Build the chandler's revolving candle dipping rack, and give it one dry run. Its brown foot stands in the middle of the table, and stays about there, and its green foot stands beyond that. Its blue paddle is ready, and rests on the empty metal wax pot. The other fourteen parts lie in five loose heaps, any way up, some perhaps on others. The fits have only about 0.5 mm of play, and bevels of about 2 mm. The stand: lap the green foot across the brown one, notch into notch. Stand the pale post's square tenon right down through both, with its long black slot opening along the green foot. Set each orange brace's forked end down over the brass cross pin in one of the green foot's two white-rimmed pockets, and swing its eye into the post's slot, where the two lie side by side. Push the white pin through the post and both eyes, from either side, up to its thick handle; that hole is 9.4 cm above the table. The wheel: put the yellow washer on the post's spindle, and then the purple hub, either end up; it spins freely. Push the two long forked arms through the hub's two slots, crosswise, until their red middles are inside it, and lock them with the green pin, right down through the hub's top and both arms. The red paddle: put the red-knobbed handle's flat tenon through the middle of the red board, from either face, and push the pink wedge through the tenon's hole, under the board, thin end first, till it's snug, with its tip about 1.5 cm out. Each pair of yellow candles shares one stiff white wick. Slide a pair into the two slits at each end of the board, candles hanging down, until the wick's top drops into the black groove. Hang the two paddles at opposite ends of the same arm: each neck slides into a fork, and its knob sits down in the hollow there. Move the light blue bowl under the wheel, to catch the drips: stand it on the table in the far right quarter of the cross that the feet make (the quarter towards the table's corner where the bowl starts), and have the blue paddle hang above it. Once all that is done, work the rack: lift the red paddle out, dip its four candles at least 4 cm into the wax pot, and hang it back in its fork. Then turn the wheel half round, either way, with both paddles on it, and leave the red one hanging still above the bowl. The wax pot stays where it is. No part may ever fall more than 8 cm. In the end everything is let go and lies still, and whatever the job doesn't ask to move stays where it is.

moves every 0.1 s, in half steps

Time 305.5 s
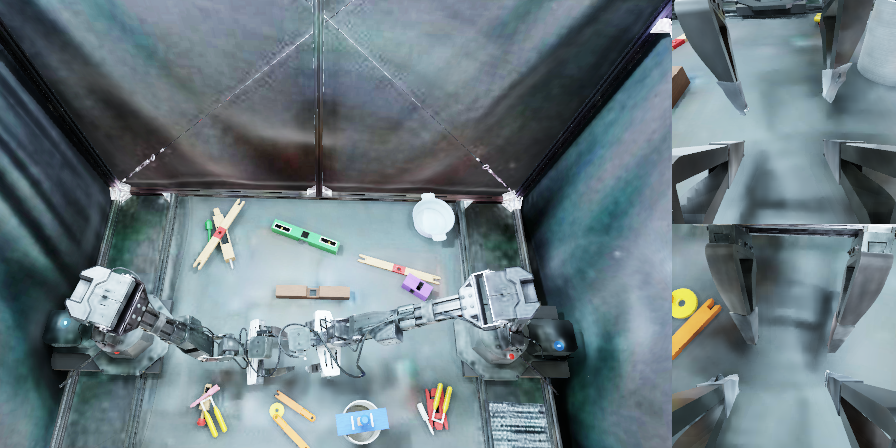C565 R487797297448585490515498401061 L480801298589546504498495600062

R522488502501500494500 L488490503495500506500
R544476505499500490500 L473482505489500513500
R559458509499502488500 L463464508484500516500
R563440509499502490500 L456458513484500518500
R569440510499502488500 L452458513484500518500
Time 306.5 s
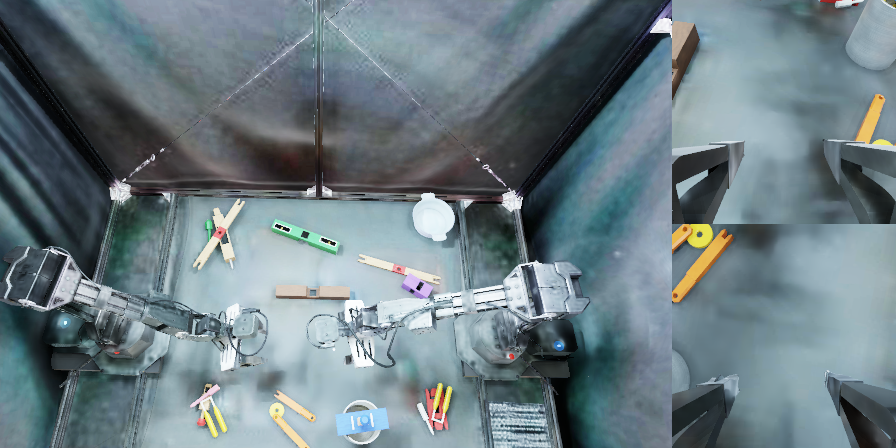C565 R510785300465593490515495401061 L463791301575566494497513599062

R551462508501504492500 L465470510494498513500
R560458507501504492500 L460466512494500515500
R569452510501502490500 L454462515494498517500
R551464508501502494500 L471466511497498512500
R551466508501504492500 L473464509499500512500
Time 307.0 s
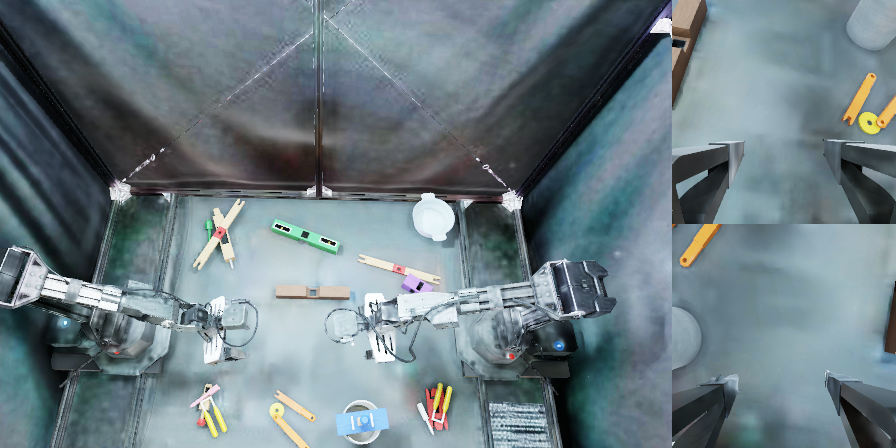C565 R523778302472596492513495401061 L453786302565575491494517598062

R560460507501504492500 L470458513500500514500
R569454510503504492500 L464452516498498516500
R549464508501504494500 L477460511501498510500
R551468508501502494500 L475462511501498512500
R559464509503504492500 L468460513502498518500
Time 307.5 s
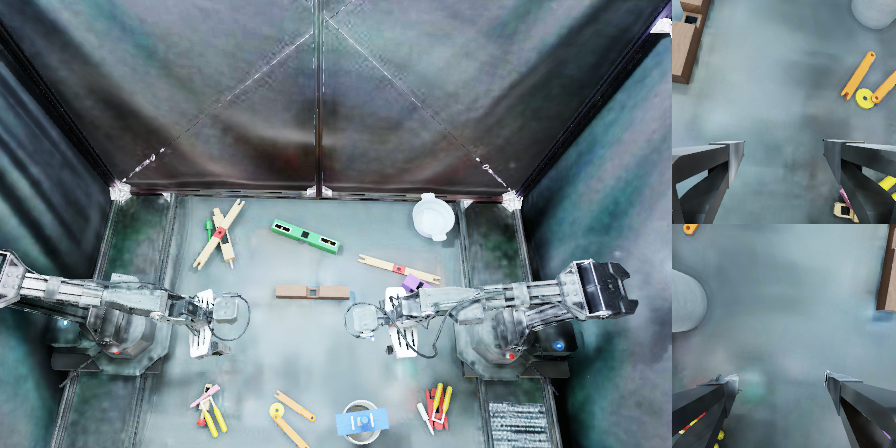C565 R535770304477597493511496401061 L443780304554583491491517598062

R569458512503504492500 L462454514504498523500
R551470508503504494500 L476462513502498514500
R552470506503504494500 L479464512502498514500
R559466509503504494500 L472462513504496519500
R569460510503504492500 L468456515506496523500
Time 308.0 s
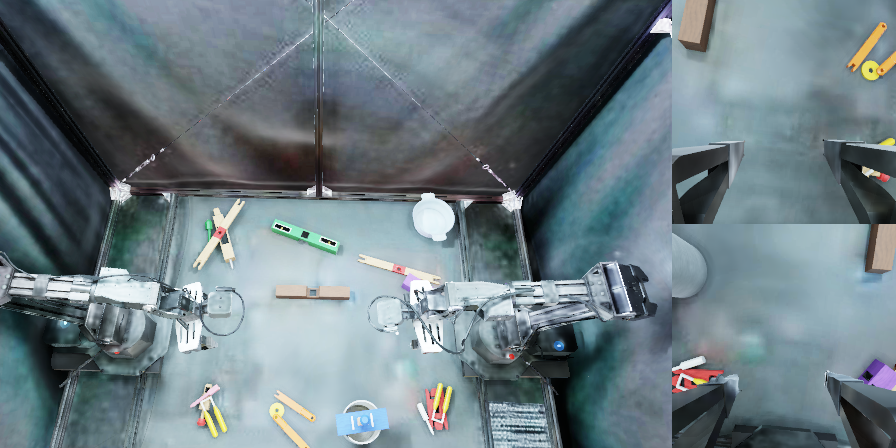C565 R548762306481598496508498400061 L435774306539592493487513598062

R550470506503504494500 L481466510504498517500
R551472508502504496500 L483466508504498517500
R553470508502504496500 L481468508504498517500
R555468508502506496500 L481470508504498519500
R545474507503506494500 L483474506504500517500
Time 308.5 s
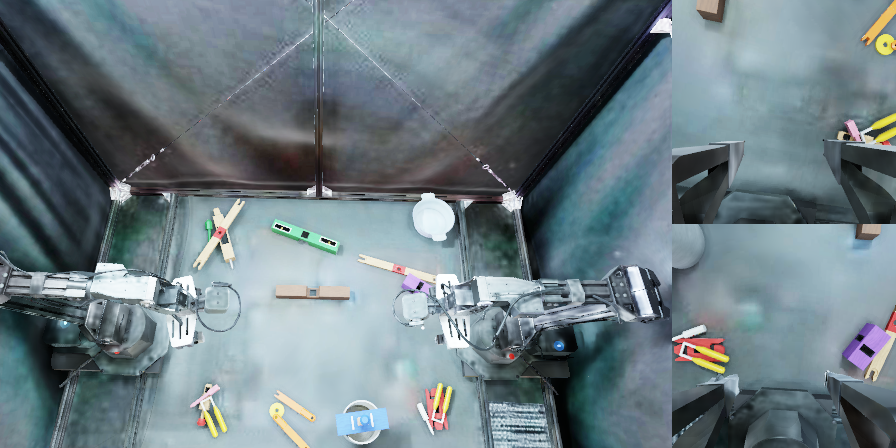C565 R561756308484599498506499400061 L428769308525597496483508598062

R528482505 L494480503503500510500
R520484502 L498482502503500508500
R518482502 L500484502503500506500
R516482502500504500500 L500484502503500506500
R514482504 L502484502
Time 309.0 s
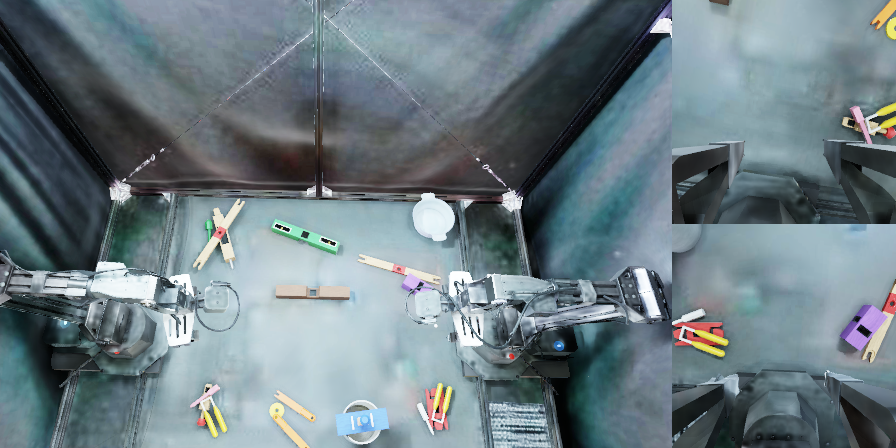C565 R567753308486599499505500400061 L425767308518598498482505598062

R510484503 L502486502502500504500
R508484503 L504486502502500504500
R508484501502502500500 L504484500
R508484503 L504486502502500504500
R502488502 L506488501
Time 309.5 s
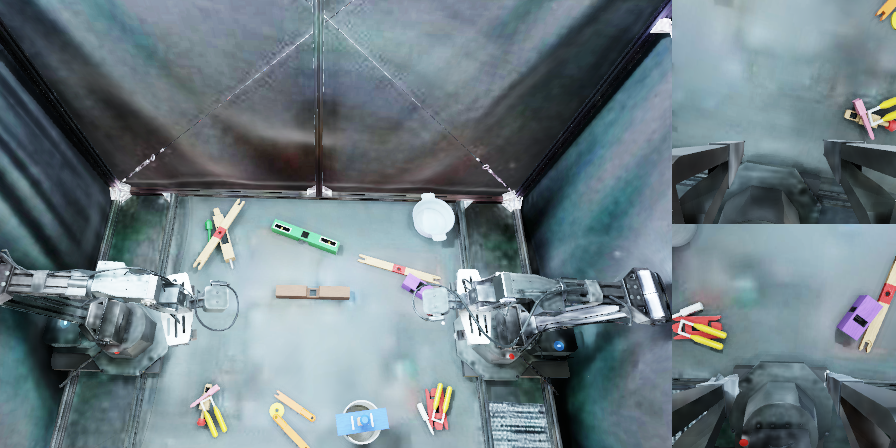C565 R570752309486599500503501400061 L423766309514599499482504598062

R498490500 L508490501
R494492499 L510490499
R494492497 L510492499
R494494497 L510490499
R492492499 L508492501
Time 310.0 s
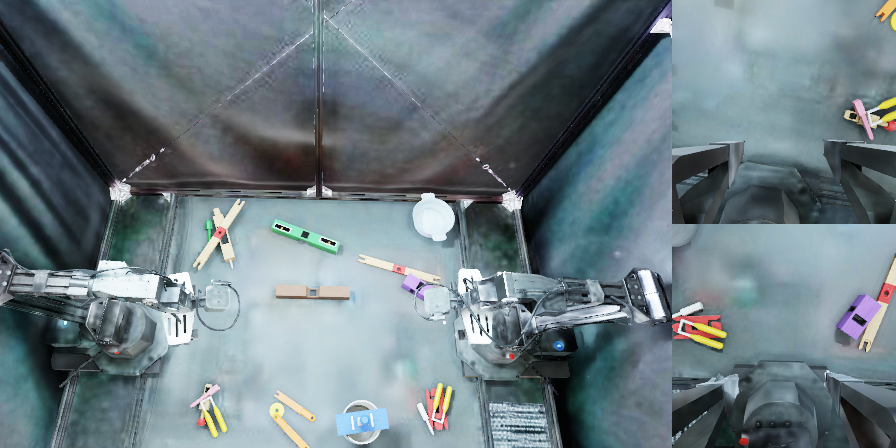C565 R570751309486599501503501400061 L424765309514599499482503598062

R494494499 L504496500
R496498498
hold
hold
hold
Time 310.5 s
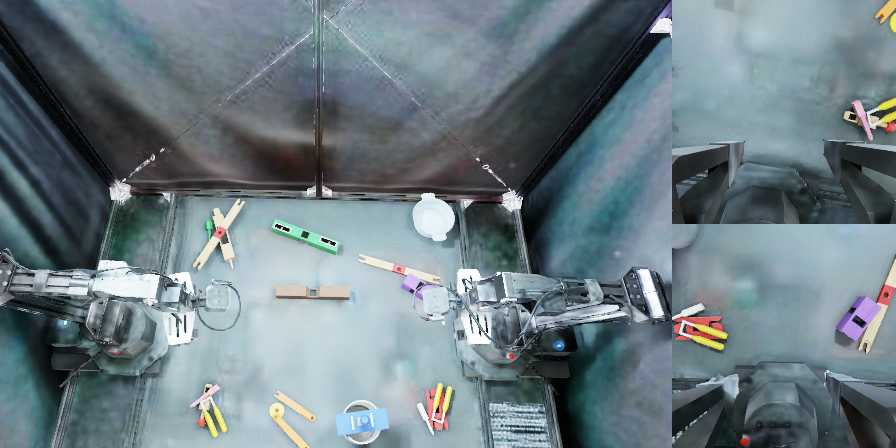C565 R569751309486599501503501400061 L425765309514599499482503598062

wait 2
L512506515500504496500
L524512535501508494500
L536520554499508492500
L541524565499508492500
L541526563499510490500
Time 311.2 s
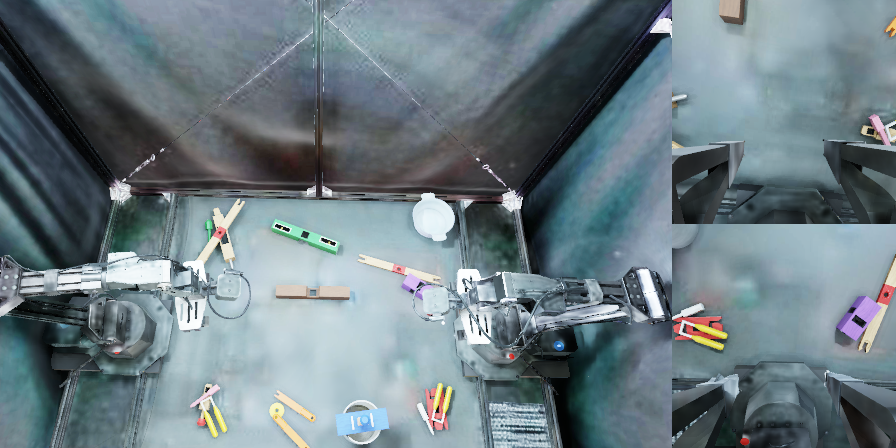C565 R569751309486599501503501400061 L431768318518598498490503599062

L541526563499510490495
L541526565499510490495
L543526567497510490500
L529514544499506492500
L529514546499506492500
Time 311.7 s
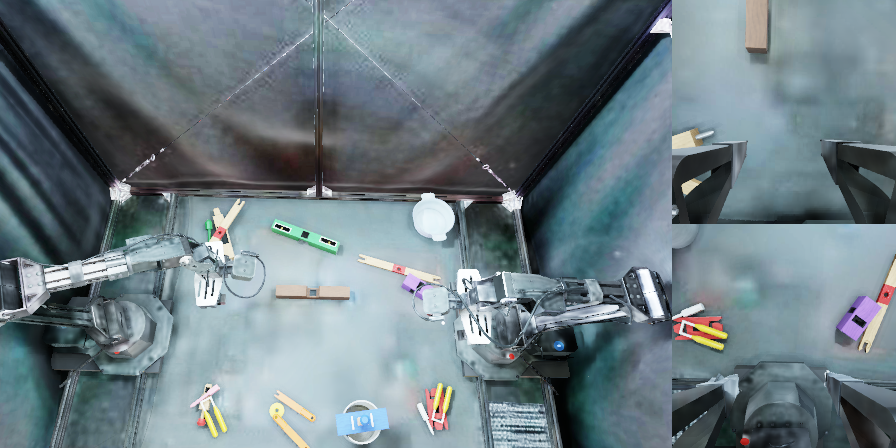C565 R569751309486599501503501400061 L439774331524597496499504600057

L537516550499510490500
L543520567499510488500
L529512548499504490500
L531512546499506490495
L536514552499510490495
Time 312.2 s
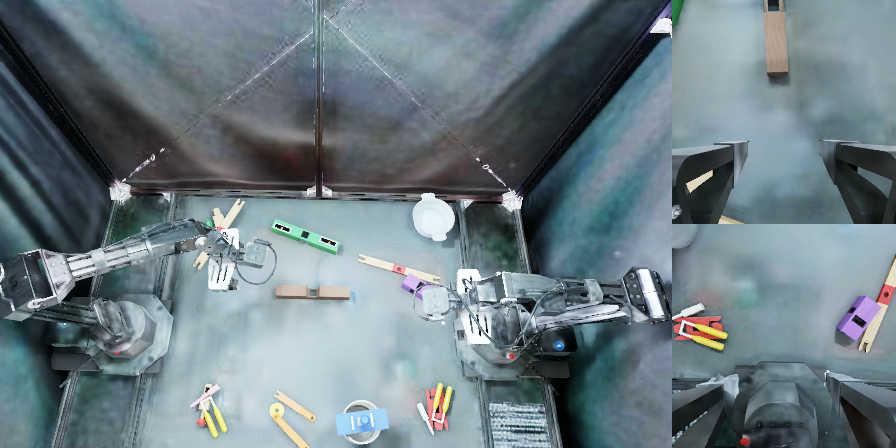C565 R569751309486599501503501400061 L447778342529595493508505600054

L543518565499510488500
L529510546499504492500
L531510546499504490500
L536512554501508488500
L543516567502510486500
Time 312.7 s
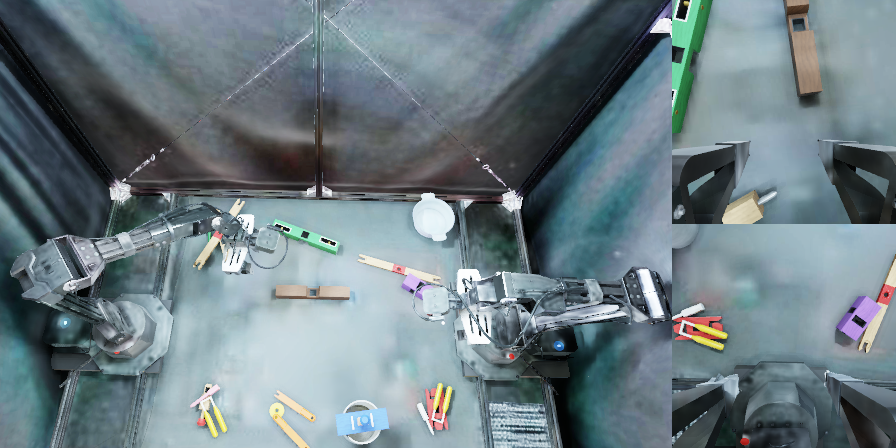C565 R569751309486599501503501400061 L454783354534593490516504599053

L529508548499506490500
L529506546499506490500
L534510552499508490500
L541514567501510488500
L527506545501506490500
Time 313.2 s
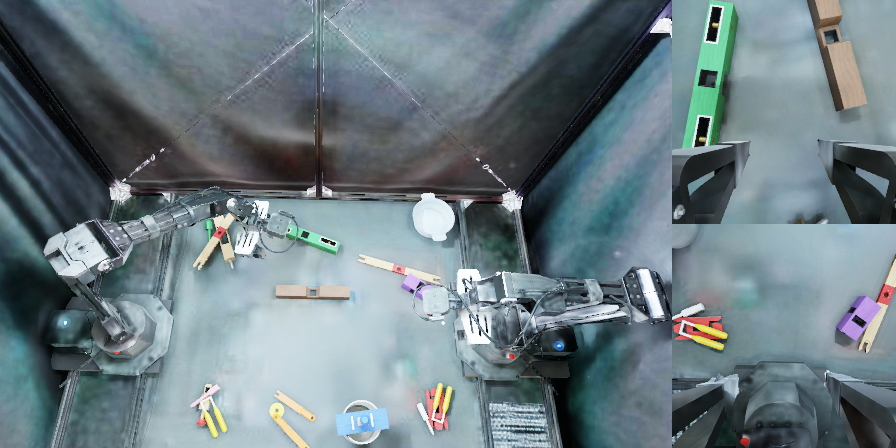C565 R569751309486599501503501400061 L462787365539591487523504597053

L529506548499506490500
L538506557499508488500
L539510565499508488500
L527502545501506490500
L524502537501506490500
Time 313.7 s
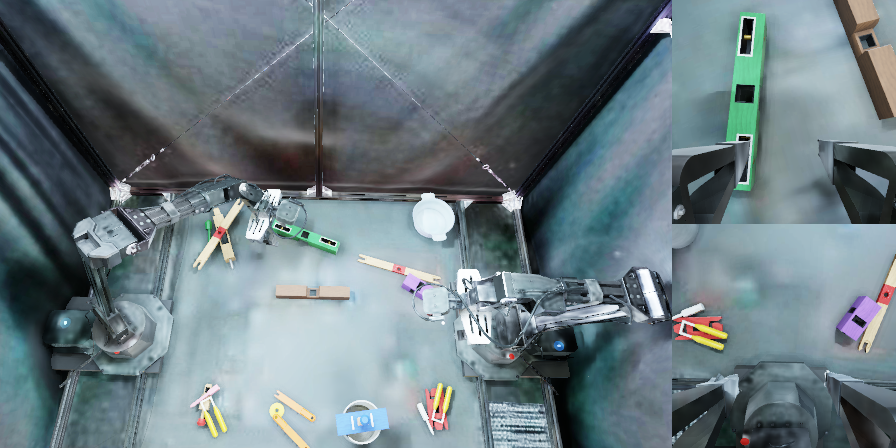C565 R569751309486599501503501400061 L468792376543589484530503595053

L526502533501506490500
L524504535501504492500
L519500532501502492500
L515496524501504492500
L512490519501502494500
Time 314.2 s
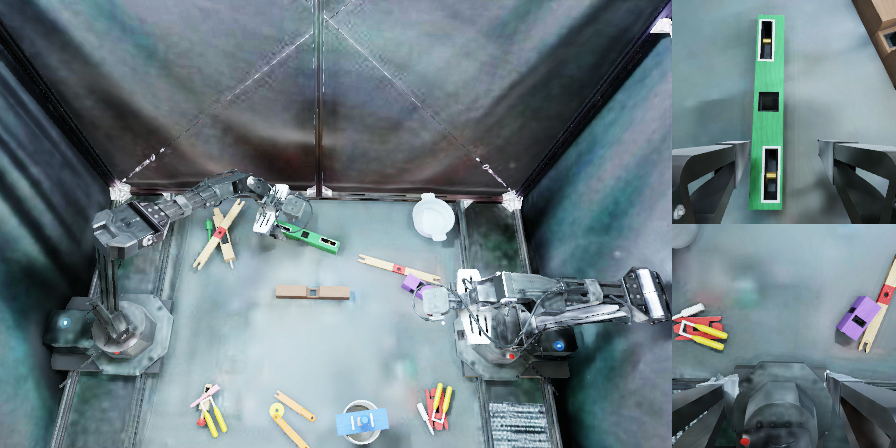C565 R569751309486599501503501400061 L473796382545588482534502594053

L509492513
L507494509
L509496509503500494500
L509496509503500492500
L509496509503500494500
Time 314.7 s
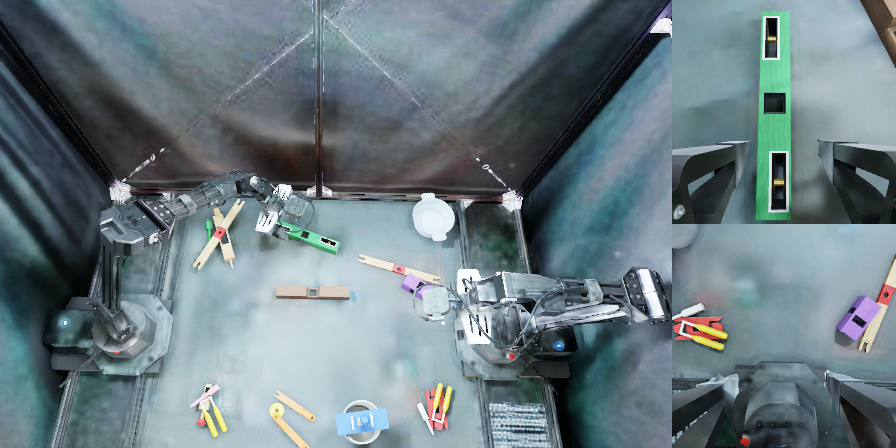C565 R569751309486599501503501400061 L474799383545587481535502594053

L507490507
L506486505
L504482504
L504482504
L504480504
L504480504
L504480504
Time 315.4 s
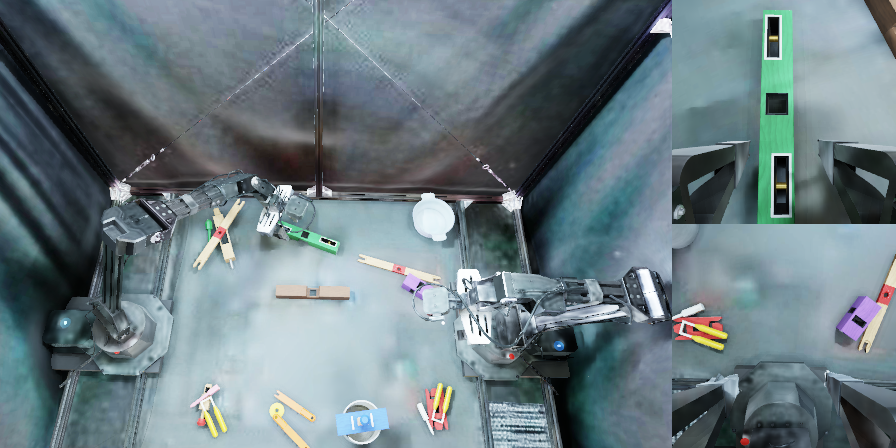C565 R569751309486599501503501400061 L475799383545587481535502594053

L502482504
L500484504
L500486502
L500494500
hold
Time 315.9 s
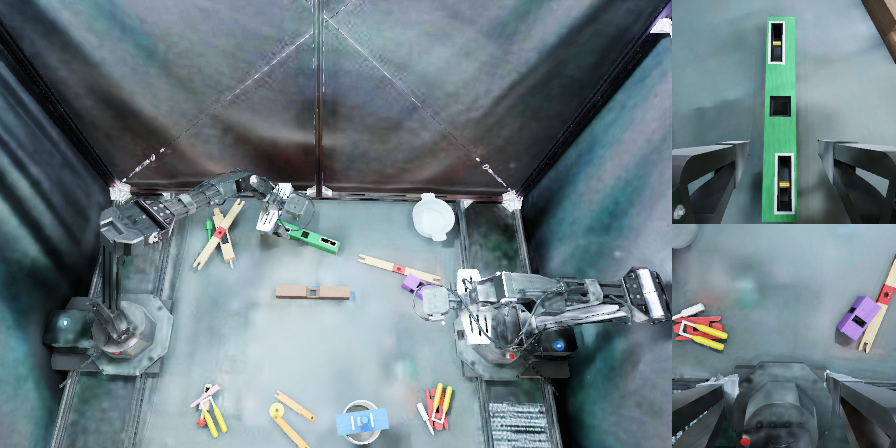C565 R569751309486599501503501400061 L475797384547587482535501594053

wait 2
L502506498
L502512498
L504514496
L503520492
L501526492
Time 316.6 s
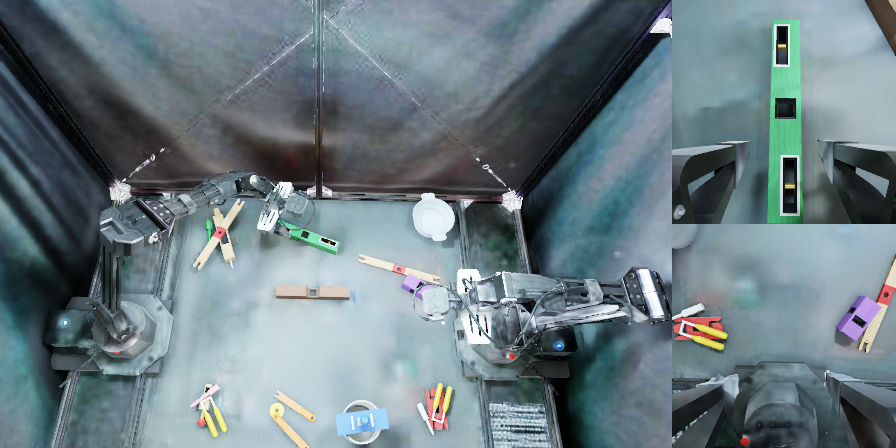C565 R569751309486599501503501400061 L476797385548586484534498594053

L503530490
L501536488
L502540486494502503500
L502542484494502503500
L500544484493502505500
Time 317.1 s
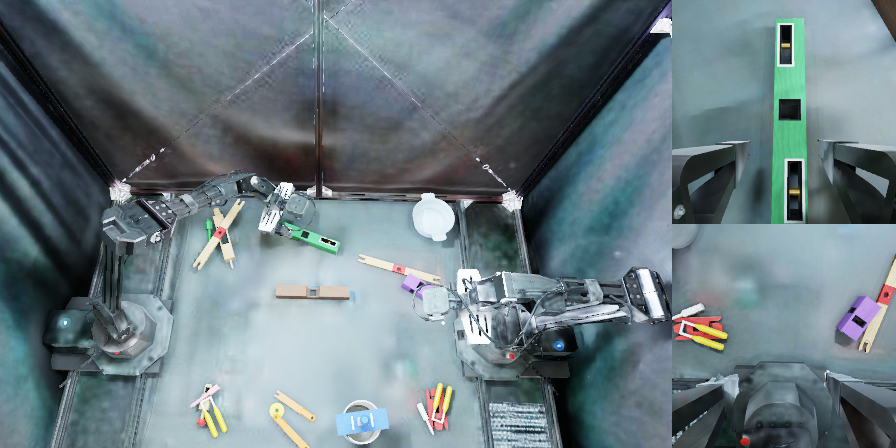C565 R569751309486599501503501400061 L477799385549586484534498594053

L502542484495502506500
L500542484495502506500
L504540482496502504500
L502542482494502503500
L500542482493502505500
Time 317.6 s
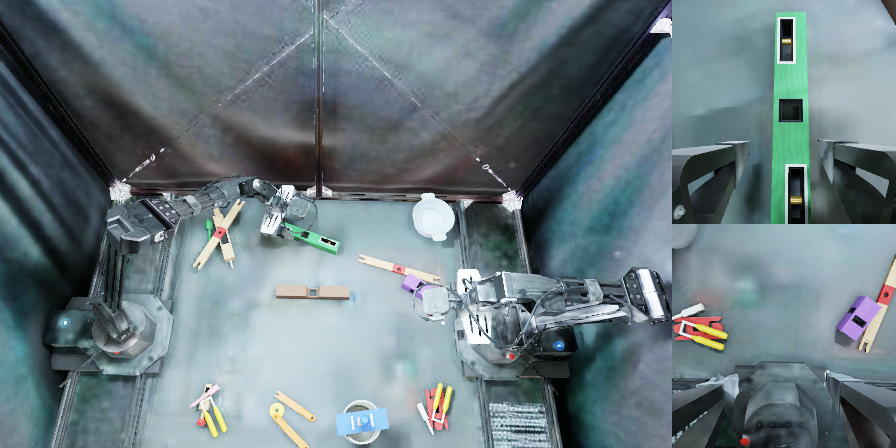C565 R569751309486599501503501400061 L478802385549586484534498594053

L500540482495502506500
L500538484495502506500
L500534484495502506500
L498530484495502506500
L498528484496502504500
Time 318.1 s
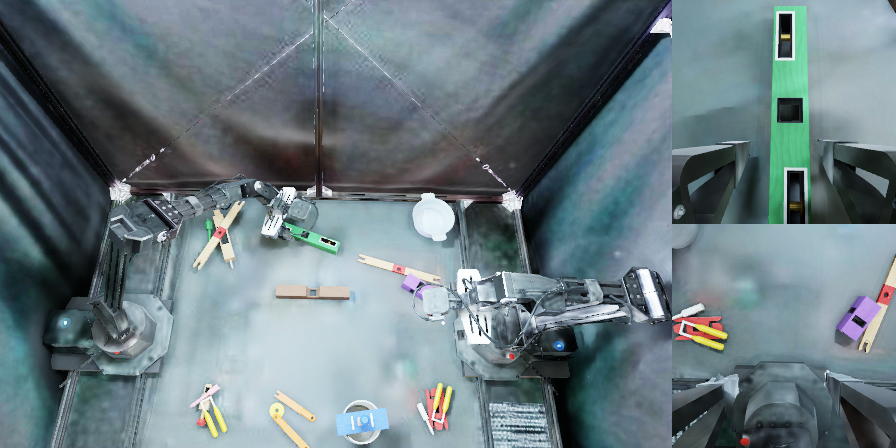C565 R569751309486599501503501400061 L478804385549586485534498594053

L498526486496502504500
L498528484493502505500
L496528485493502505500
L497520488
L499510492
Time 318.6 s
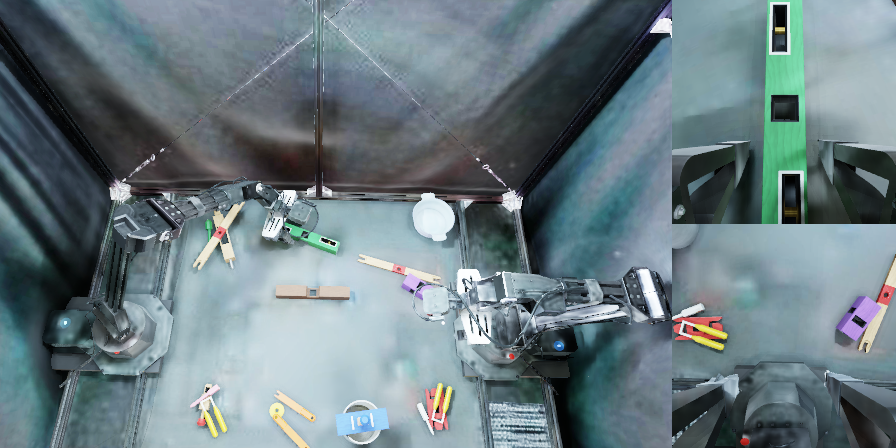C565 R569751309486599501503501400061 L478807384548586483535500594053

L499506494
hold
L500504498
hold
hold
hold
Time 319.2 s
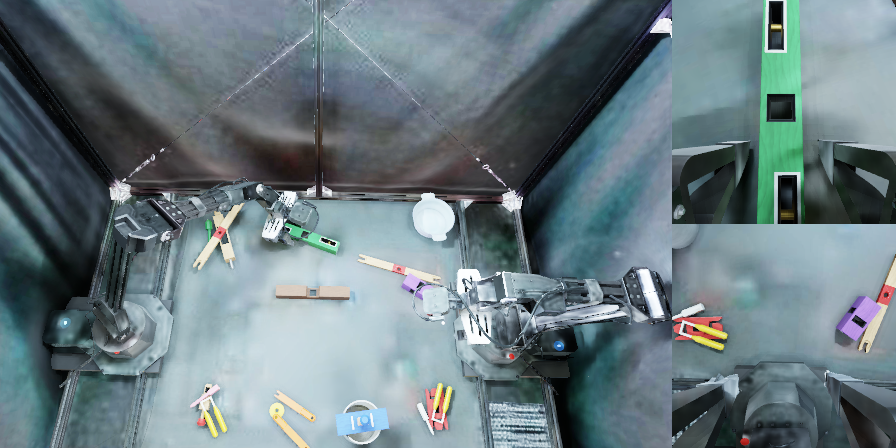C565 R569751309486599501503501400061 L478808383547586482535500594053

L500498502500500500460
L500498500500500500460
L500500500500500500461
L500498502502500500471
L500498502502498500472
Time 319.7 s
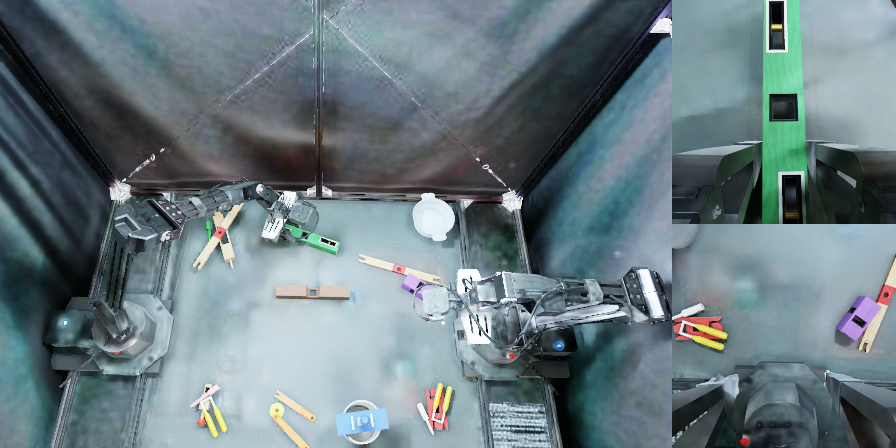C565 R569751309486599501503501400061 L478808383547586482535501594030

L500498500502500500471
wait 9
L500486500
L500474502
L502452496500504500490
L504434496502508498490
L513424491505518494490
L518422482505530494490
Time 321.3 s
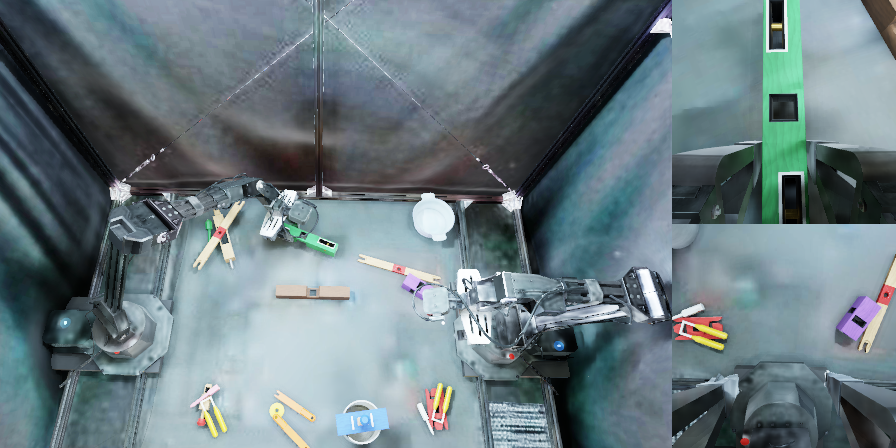C565 R569751309486599501503501400061 L477802380544587477541503591030

L521432470505538494490
L526438465505544494490
L527444459505546494490
L527450457505546494490
L525458453503546494490
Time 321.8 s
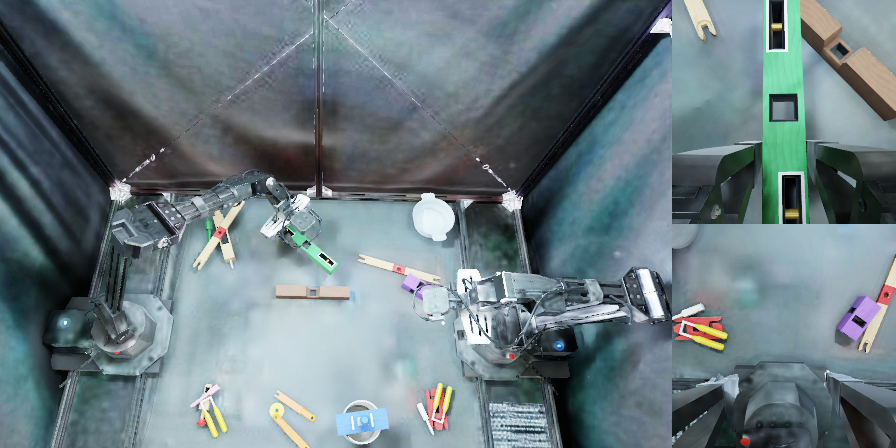C565 R569750309486599501503501400061 L481793371535587465568502573030

L525466453502544496490
L526474451502544498490
L524482450500546498490
L524488448500546498490
L521488452500544498490
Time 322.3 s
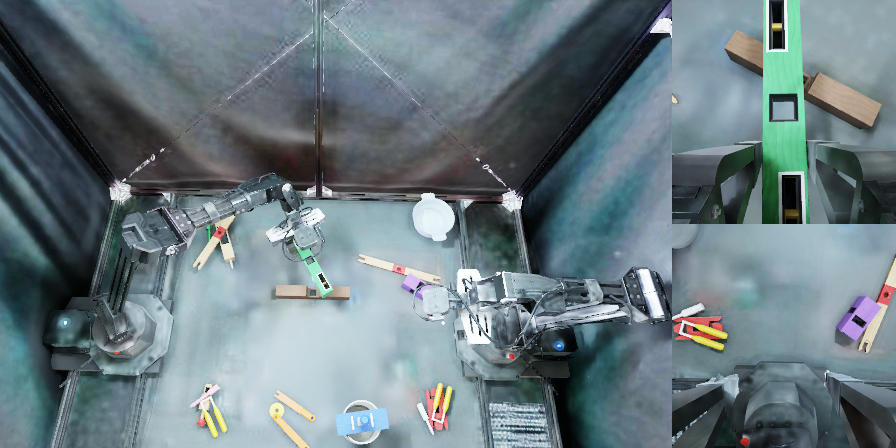C565 R569751309486599501503501400061 L485790360522587455589501546030

L523492452500546498490
L523496452500546498490
L521502454500544498490
L519506460500544498490
L513504473500530498490
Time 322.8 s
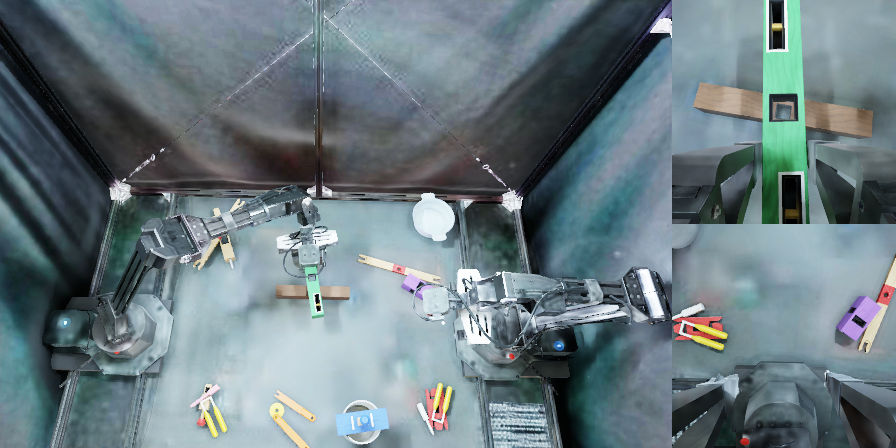C565 R569750309486599501503501400061 L489791349506587450599501514030

L510508483500522498490
L509512489500518498490
L509514491500516498490
L507510491500514498490
L507508493500510498490
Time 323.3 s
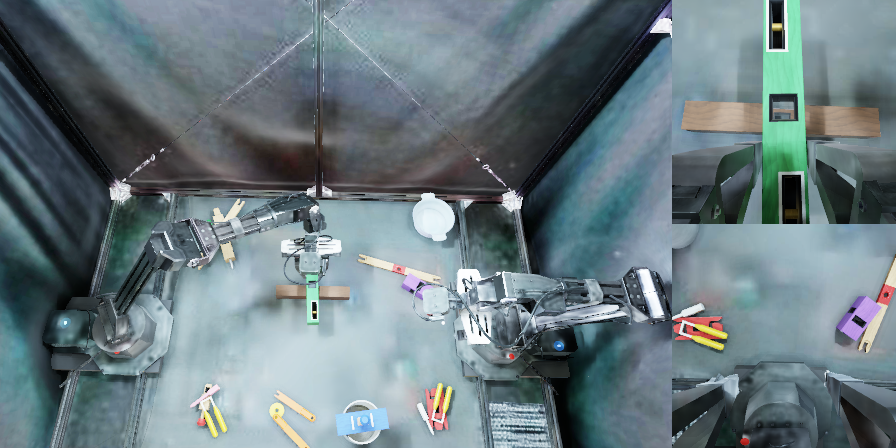C565 R569750309486599501503501400061 L490795347500587450600501503030

L506508499500506498490
L504510500
L506508501
L506510499
L504506498
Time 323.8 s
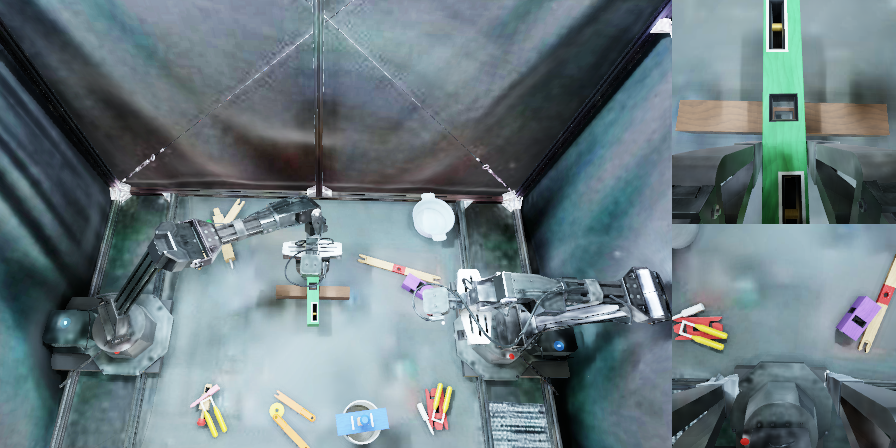C565 R569750309486599501503501400061 L491798346500587450600501502030

hold
hold
hold
hold
L500504498498504500490
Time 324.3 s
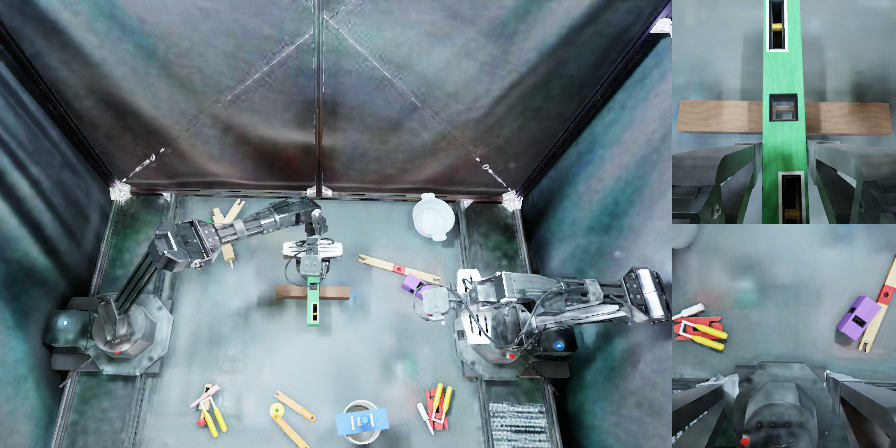C565 R569750309486599501503501400061 L491798346500587450600501501030

L498510498498506500490
L500512498
L502506500
hold
hold
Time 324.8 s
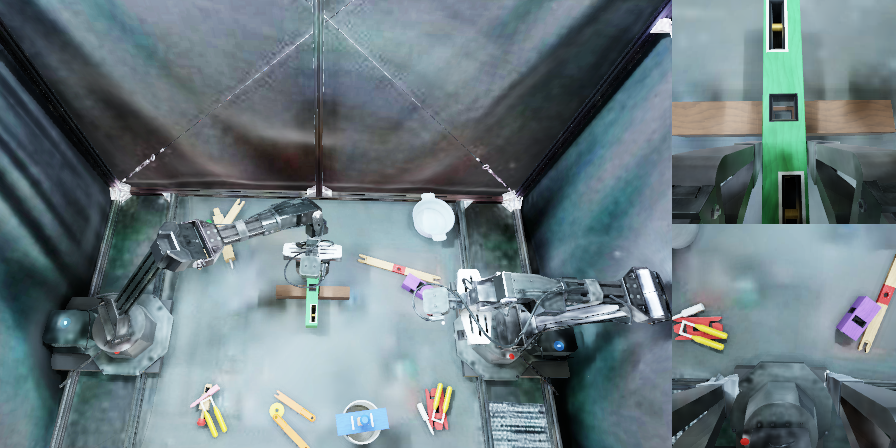C565 R569750309486599501503501400061 L491800346498586450600501498030

hold
L500504500
L500508504
L498512504
L495514506498498500490
L495518506
L495518506
